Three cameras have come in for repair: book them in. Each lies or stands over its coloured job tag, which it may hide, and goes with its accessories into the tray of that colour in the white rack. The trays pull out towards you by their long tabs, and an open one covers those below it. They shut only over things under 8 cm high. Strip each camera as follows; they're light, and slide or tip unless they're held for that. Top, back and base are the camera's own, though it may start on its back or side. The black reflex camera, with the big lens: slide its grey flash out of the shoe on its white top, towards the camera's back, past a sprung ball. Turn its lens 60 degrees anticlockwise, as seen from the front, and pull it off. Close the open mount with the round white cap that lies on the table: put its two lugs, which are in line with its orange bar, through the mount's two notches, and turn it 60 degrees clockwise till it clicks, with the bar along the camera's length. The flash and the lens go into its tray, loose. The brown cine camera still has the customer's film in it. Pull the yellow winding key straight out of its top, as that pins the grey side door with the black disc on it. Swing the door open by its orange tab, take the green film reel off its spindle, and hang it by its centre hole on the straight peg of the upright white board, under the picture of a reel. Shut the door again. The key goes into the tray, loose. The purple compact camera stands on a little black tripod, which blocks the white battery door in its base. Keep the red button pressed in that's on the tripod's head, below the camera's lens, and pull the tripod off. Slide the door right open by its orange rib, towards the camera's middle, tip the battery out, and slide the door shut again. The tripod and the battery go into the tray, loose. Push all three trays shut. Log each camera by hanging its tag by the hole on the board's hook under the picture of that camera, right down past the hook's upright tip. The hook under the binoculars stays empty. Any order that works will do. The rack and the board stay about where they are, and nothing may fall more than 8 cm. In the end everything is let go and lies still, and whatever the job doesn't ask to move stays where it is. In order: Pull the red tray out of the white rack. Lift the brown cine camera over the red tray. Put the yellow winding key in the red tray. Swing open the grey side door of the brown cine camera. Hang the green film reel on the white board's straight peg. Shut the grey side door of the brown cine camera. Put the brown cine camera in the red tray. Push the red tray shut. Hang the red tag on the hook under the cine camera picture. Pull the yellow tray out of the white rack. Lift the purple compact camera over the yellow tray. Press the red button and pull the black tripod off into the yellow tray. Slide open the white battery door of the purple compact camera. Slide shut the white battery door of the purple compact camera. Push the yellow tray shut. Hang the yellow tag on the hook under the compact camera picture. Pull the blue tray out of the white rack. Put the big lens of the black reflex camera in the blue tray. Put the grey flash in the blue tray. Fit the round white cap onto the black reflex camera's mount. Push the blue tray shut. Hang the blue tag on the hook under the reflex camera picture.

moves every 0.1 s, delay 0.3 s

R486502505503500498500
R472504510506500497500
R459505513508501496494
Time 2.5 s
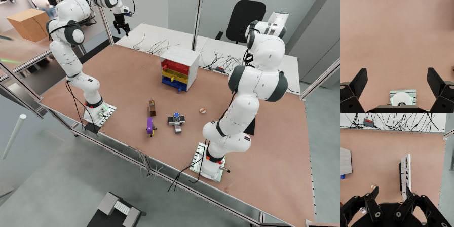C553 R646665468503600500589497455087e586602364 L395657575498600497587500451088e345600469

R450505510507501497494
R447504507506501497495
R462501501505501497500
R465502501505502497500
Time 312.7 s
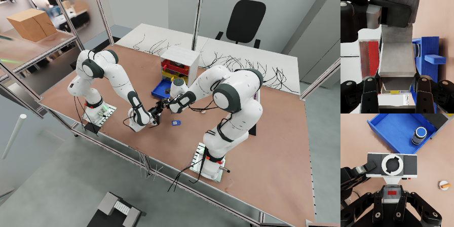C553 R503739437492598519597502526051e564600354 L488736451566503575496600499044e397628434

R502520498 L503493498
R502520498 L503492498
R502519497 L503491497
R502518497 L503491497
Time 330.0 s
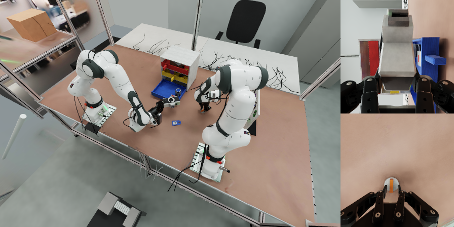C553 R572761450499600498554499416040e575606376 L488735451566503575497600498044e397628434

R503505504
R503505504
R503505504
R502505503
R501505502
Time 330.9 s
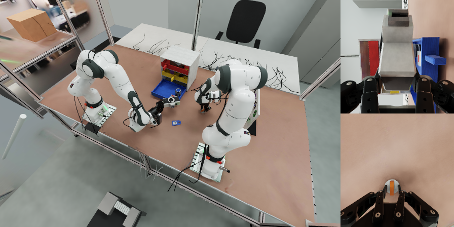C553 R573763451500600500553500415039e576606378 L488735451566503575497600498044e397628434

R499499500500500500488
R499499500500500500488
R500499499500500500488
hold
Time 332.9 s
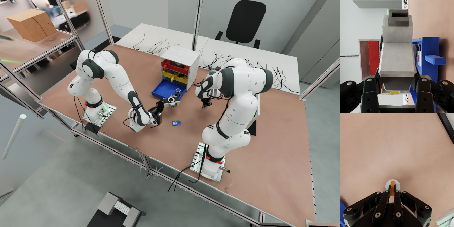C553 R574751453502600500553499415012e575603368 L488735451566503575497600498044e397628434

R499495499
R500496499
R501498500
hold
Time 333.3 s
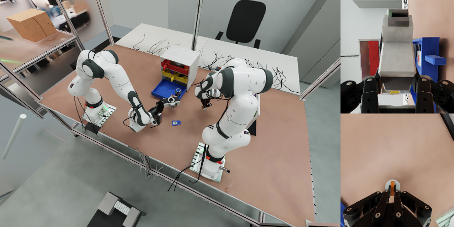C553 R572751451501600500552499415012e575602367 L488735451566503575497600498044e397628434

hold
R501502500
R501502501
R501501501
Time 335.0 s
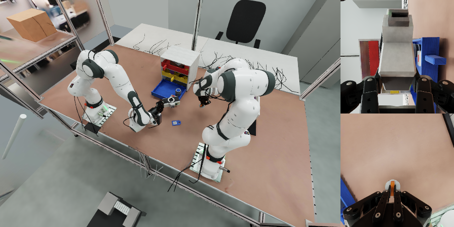C553 R565742451499600500564500423012e573601360 L488735451566503576497600498044e397628434

R456472504500491501490
R458475504500492501490
R458476505500492500490
R457476505500492500490
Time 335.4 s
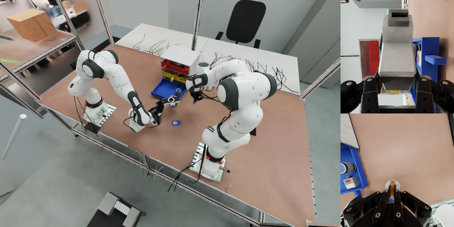C553 R549730451499600501575501434012e571599352 L488735451566503576497600498044e397628434

R455476505500492501490
R453477505500492501490
R454478505500492501490
R453480506500491500490
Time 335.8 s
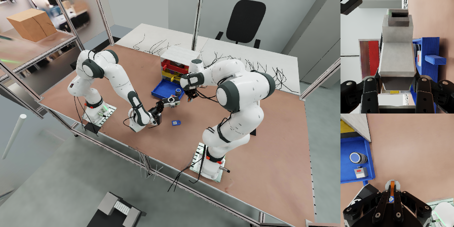C553 R535723451499600501581502442012e569599350 L488735451566503576497600498044e397628434

R452483506499491500490
R452486507499491500490
R453492509499490501490
R457497510499490500490
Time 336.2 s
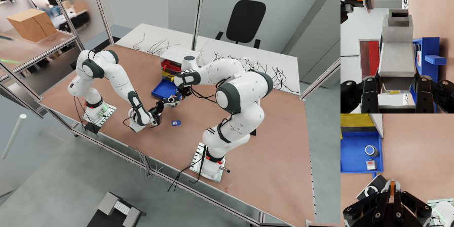C553 R524717451498600502586502449012e568599350 L488735451566503576497600498044e397628434

R463500511499491500490
R469501511499492500490
R475501511499493499490
R483501510499495499490
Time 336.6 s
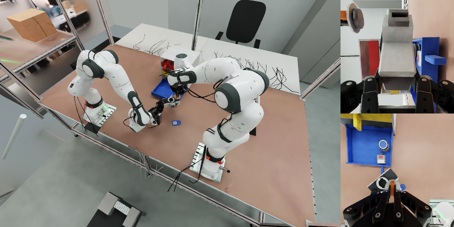C553 R511714451497600502591504458012e567600352 L488735451566503576497600498044e397628434

R487504510499495498490
R490506510500495498490
R490508510500494498490
R490509510501494498490
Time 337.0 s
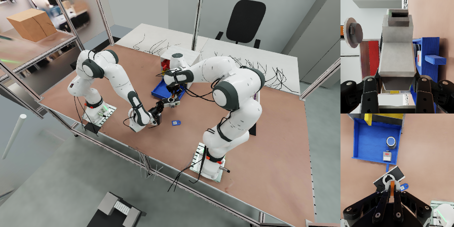C553 R504714451496600501593504464012e565600355 L488735451566503576497600498044e397628434

R490509511501494498490
R489509512502494498490
R491507513502495498490
R493505513502497498490
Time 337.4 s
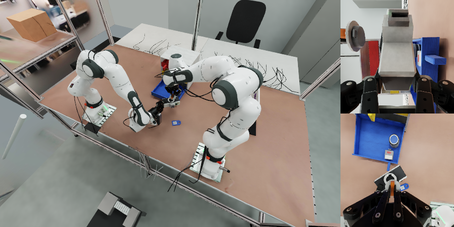C553 R502716450496600500595504469012e565601357 L488735451566503576497600498044e397628434

R495504513502498498490
R496503514502499498490
R496502513503499498490
R496502513503499498490
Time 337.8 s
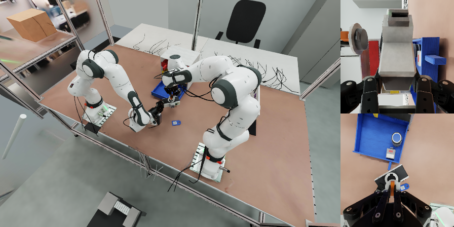C553 R501717450496600499596504473012e564601359 L488735451566503576497600498044e397628434

R496503511
R498503508
R499502505
R501501503
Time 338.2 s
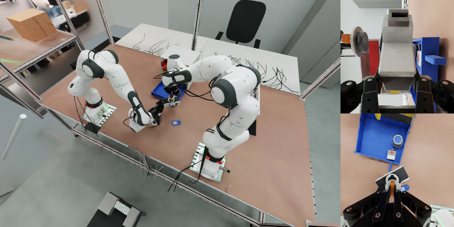C553 R500717452497600501597504475012e564601360 L488735451566503576497600498044e397628434

hold
R501498499
R501498498
R501498498
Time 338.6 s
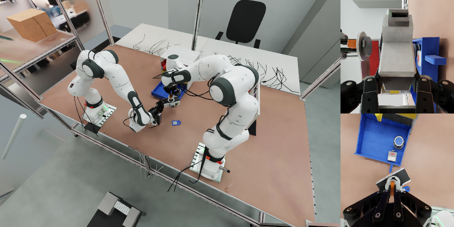C553 R499718454497600501597503474012e563602362 L488735451566503576497600498044e397628434

R502498498
R502498499
R502498499
R502498499
R502498499
R502503499
R502507499
R501510498500499500490
R501513498
R501514498
R500515498
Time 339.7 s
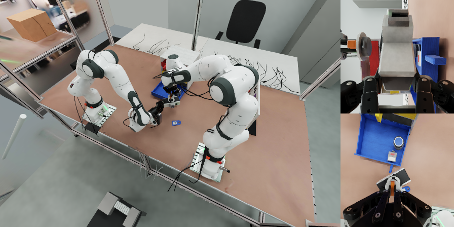C553 R499718454497600502596503474012e563602362 L488735451566503576497600498044e397628434

R500517499
R499516500
R499514500
R499511500
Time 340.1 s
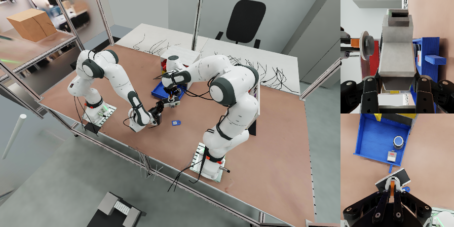C553 R500719454497600502596503474012e563602362 L488735451566503576497600498044e397628434

R499509500
R499508500
R499508500
R500506500
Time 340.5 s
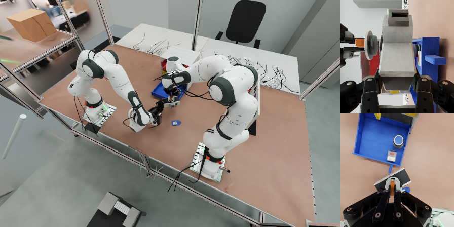C553 R500721454497600502597503474012e563602363 L488735451566503575497600498044e397628434

R500504500
hold
hold
R500498500
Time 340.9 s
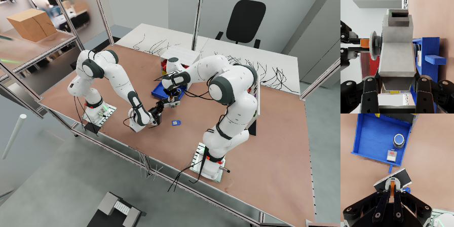C553 R500723454497600501597503474012e563602364 L488735451566503575497600498044e397628434

R500498500
R500498500
R500498500
R500498500
R500498500
R500498500
R500498500
R500499500
R501500500
R500502500
R500504500
R500506500
R500508499
R500510499
R500512499
R500512499
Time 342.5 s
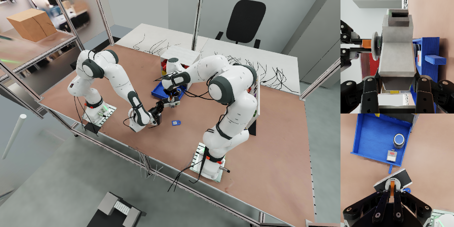C553 R500724454497600502597503474012e563603365 L488735451566503575497600498044e397628434

R500511499
R499509499
R499508499
R499507499
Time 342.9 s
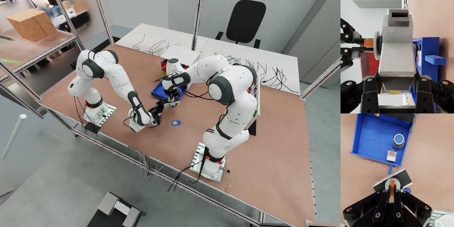C553 R500725454497600502597503474012e563603365 L488735451566503575497600498044e397628434

R499507499
R500507499
R500506499
R500504500
hold
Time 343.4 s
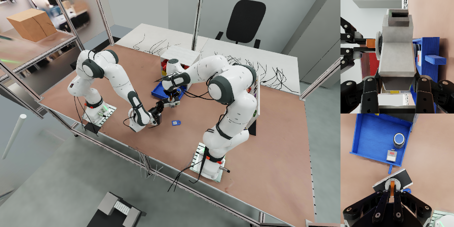C553 R500725454497600502597503474012e562603365 L488735451565503576497600498044e397628434

hold
hold
hold
R500500500499508500490
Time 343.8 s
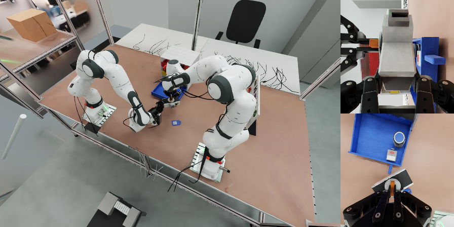C553 R499727454497600502597503474012e562603366 L488735451566503575497600498044e397628434

R500500500499516500490
R500500500499522500490
R500501499499524500490
R500501499499525500490
R500500499499526501490
R500500499499526501490
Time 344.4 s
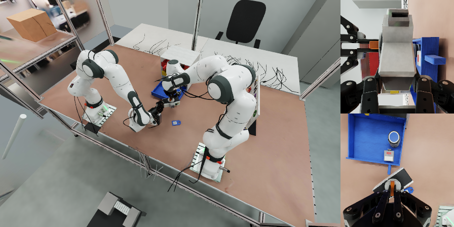C553 R499727454497600502591503459012e562603366 L488735451566503575497600498044e397628434

R500500499498526501490
R500500499498526501490
R500500498498527501490
R500500498498527501490
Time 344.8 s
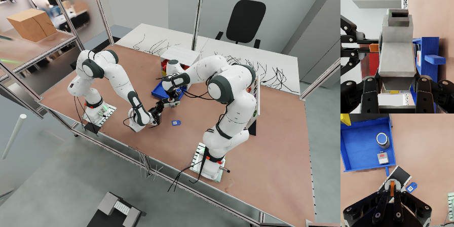C553 R500727454497600502577503436012e562603366 L488735451566503575497600498044e397628434

R500500498498527501490
R500500498498527501490
R500500498498527501490
R500500498498527501490
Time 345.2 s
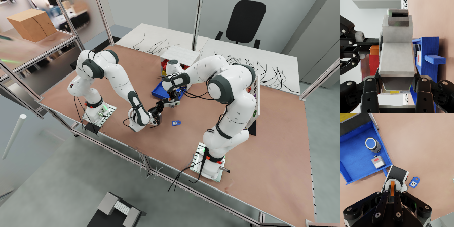C553 R500727454497600502557503418012e562603366 L488735451566503575497600498044e397628434

R500500498498527501490
R500500498499519501490
R499500498499511501490
R499500499499505501490 L501499499
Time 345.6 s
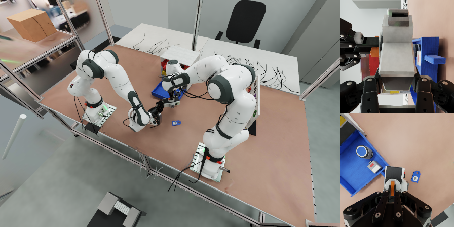C553 R500727454498600502532503405012e562603366 L488735451566503575497600498044e397628434

R499500499499504501490 L501498499
R499500499499503501490 L501498499
R499500499499503501490 L501498499
L501498499
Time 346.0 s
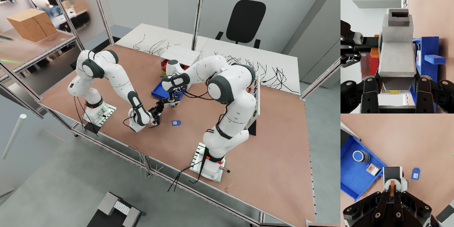C553 R500727454498600502522502402012e562603366 L488735451566503575497600498044e397628434

L501498498
L501498498
L501498498
L501498498
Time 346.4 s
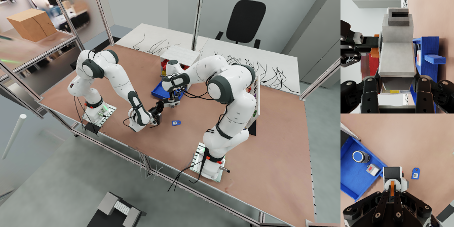C553 R500727454498600502521502402012e562603366 L488735452565503576497600498044e397628434

L501499498
L501499499
L501499499500500500526
L501499499500500500526
L501499499500500500526
L500502498499500501518
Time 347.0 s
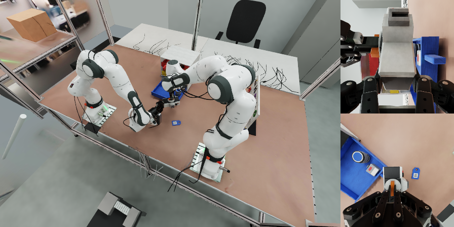C553 R500727454498600502521502402012e562603366 L488735451565503576497600498044e397628434

R497497500 L498508499499501502505
R496497501 L496510500499501503500
R496497501 L496510500
R496496501 L497510501
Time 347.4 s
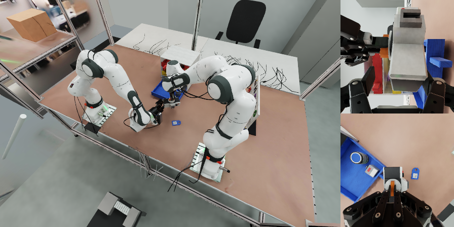C553 R500728453498600501519502402012e562603366 L489732451565501576500600499069e396627434

R497497501 L497509503
R498497501 L497509504
R499497501 L497508505
R500497501 L497506506
